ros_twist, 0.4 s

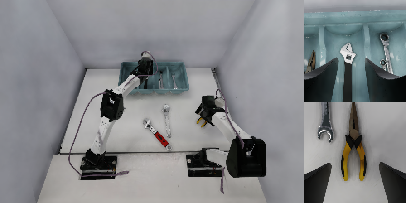R 257 -364 62, 42 -46 -78, -72 -70 3, 88. L 619 25 132, 90 -9 -43, -8 -100 4, 50. Camera -109 9 852, 53 -2 -85, -2 -100 1

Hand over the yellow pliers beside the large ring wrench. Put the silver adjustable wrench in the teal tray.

right_twist: {linear: {x: 0.000, y: 0.000, z: 0.002}, angular: {x: 0.01, y: 0.01, z: -0.01}}
right_gripper: {position: 0.088}
left_twist: {linear: {x: -0.126, y: -0.056, z: 0.030}, angular: {x: 0.02, y: 0.05, z: 0.04}}
left_gripper: {position: 0.050}
